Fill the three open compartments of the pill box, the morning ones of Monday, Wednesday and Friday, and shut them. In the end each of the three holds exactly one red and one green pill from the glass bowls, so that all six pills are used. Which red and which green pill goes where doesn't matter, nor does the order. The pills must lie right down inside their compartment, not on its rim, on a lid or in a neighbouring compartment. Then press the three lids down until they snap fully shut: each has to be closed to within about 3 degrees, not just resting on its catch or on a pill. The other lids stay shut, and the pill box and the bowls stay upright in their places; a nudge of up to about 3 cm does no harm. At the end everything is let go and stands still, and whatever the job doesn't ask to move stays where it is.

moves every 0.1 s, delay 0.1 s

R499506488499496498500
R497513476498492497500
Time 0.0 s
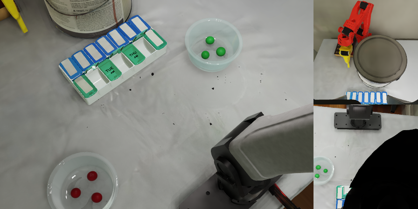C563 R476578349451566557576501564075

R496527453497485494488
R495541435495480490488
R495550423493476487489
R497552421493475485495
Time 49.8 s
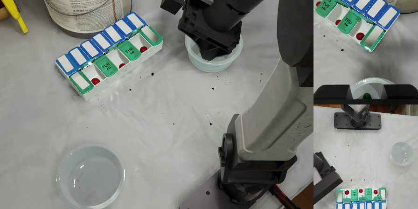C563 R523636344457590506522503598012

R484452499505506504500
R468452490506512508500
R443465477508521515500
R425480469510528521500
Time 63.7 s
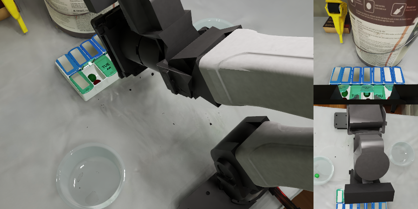C563 R484624339446555564577500564028

R581482512487533494500
R590492514483537493500
R587502512481536493500
R579504509482533495500
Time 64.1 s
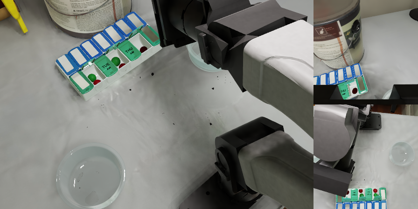C563 R509616347474559576595502531028

R552514506487521497500
R530521506492512498500
R511520503496504499500
R503515504
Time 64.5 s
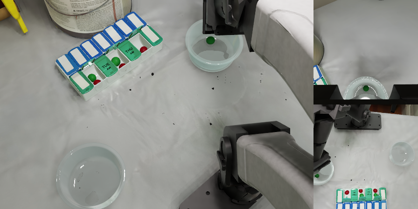C563 R527621349497570571600501504028

R500505504
R499499505
R500497504
R500499502
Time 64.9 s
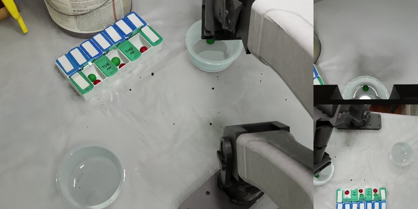C563 R527623350497571570600501504028

hold
hold
R499512504499498500500
R498524507
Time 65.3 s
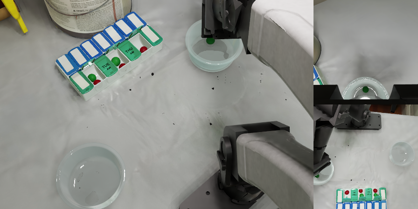C563 R527623350497570571600501504028

R497531508
R497530509
R496517512504498500500
R496507515507498501500
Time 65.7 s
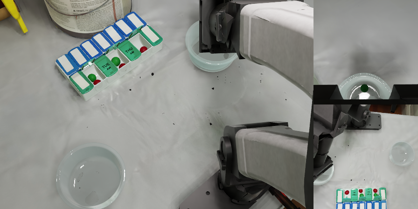C563 R527635350498575567600500504028

R497501514507498501500
R498502510504498500500
R497501507502498500500
R497500504
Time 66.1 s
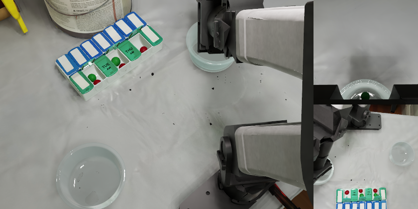C563 R527637353497571570600500504028

R498500502
R498500501
R498500500
R498500500
R498500500
R498500500
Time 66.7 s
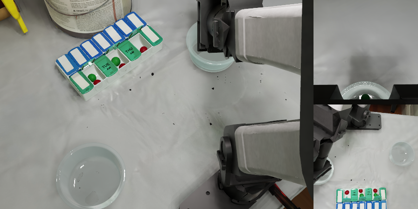C563 R527637354497571570600500505028

hold
R499499500500500500480
R500499501500500500480
R500499501500500500492
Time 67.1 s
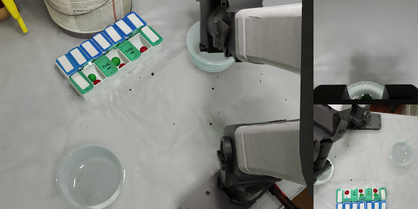C563 R526637354496571570600500505015

R500499501500500500495
R500499501500500500495
R500499501501500500495
R500491499
R500482497
R500473495
R500467494
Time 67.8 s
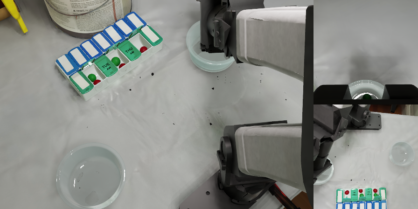C563 R526635353496571571600500505014

R495461487500496501490
R490459477499491501490
R472473469501478501490
R457489464502467502490
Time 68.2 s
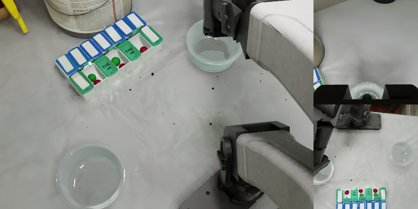C563 R525621352492565576600501510014

R441505470502461502490
R434514478501460501490
R439515491502467501490
R447508503505474503490
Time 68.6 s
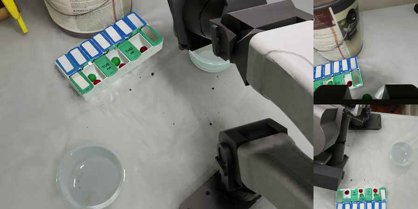C563 R507620345462562569588502547014

R464506511507484503490
R473505514508490503490
R482508513507495503490
R486512511505497502490
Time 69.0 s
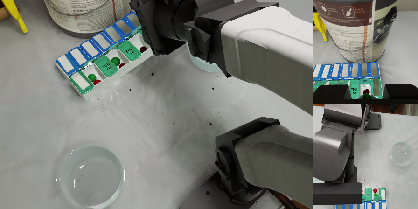C563 R495624346450561561578502562014

R490510510504498502490
R492507509504499502490
R494503507504500502490
R495502505504500502490
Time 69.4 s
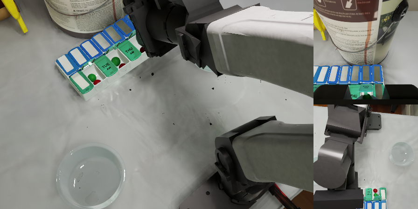C563 R493628349448560561577501564014

R497502503
R499502501
hold
hold
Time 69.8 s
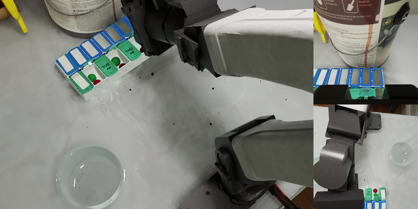C563 R492629350447558562577501564014

hold
R500501499500500500516
R500501499500500500516
R500501499500500500515
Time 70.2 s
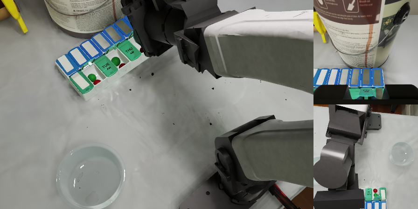C563 R492629350447557563577500564032

hold
hold
hold
hold
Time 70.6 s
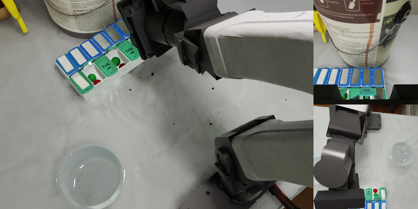C563 R492629349447557563576500564028

R506488494
R512476487
R505460496499500500473
R494451507498499499473
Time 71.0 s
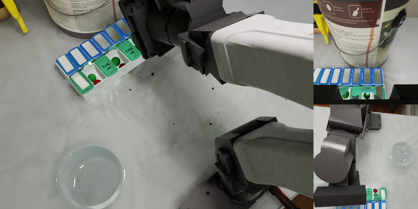C563 R493624348446555564577500564022

R483471519496498498486
R479495522496499498500
R489519509494500497500
R498521501495501498500
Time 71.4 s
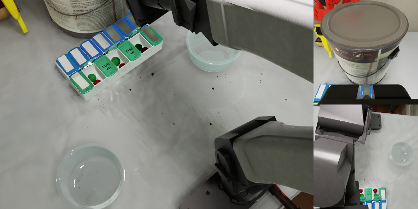C563 R487615354445556562575500566000

R501504502
R501498504
R501498504
R501498503
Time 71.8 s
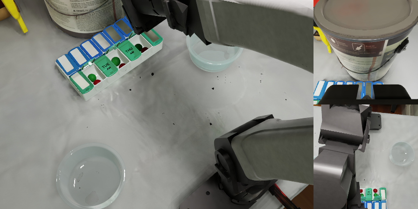C563 R487619354446558561575501566000

R501499502
R502500502
R501500501
hold
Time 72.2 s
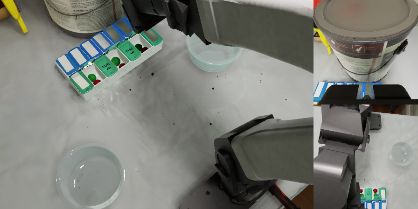C563 R487619354445557561575501566000

R504508497
R507516494
R511523488
R513522486
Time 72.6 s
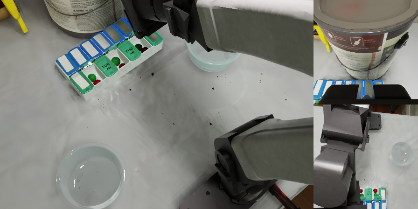C563 R488622353446558561576501565000

R513517487
R511514488
R509513491503498501500
R509518489
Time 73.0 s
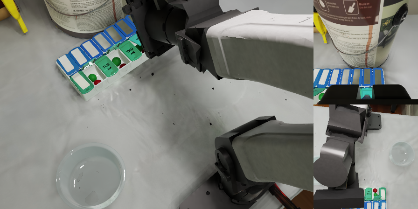C563 R492628349446556563577502564000

R510522487498498497500
R511525485496498496500
R511524486495499496500
R510522487495499496500
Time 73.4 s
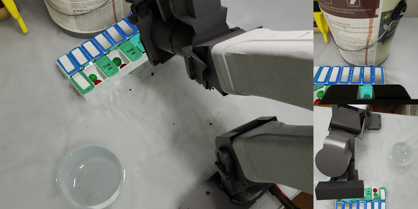C563 R494631348445553565577501564000

R500501496495498496500
R492485504494499495500
R481468507494499495500
R471453511497499497500
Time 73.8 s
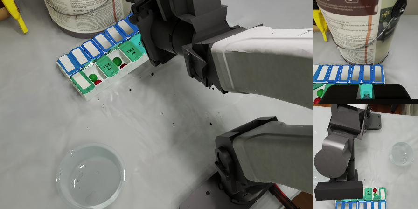C563 R491627349446555564576500565000

R464460501497500498500
R464473490495502497500
R478502480493503496500
R494520479493504495500
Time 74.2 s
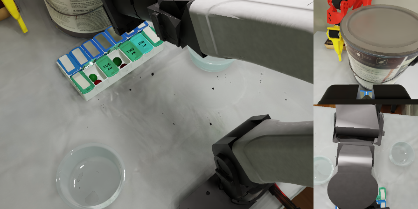C563 R478613350441552562573500569000

R509529483495505495500
R515533486496504496500
R514528487498502498500
R511520488
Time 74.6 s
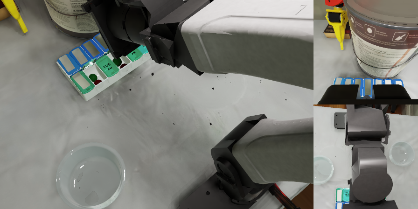C563 R480623344446559560575501566000

R509515489502501502500
R509513490503501502500
R507513491
R509518489
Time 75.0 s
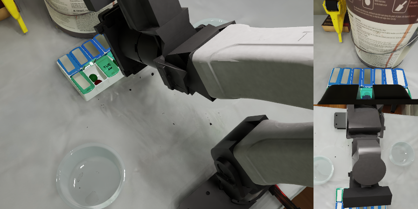C563 R482628341446556563576501565000

R510522487498500497500
R512526485496499496500
R512526485494499495500
R513527484493499494500
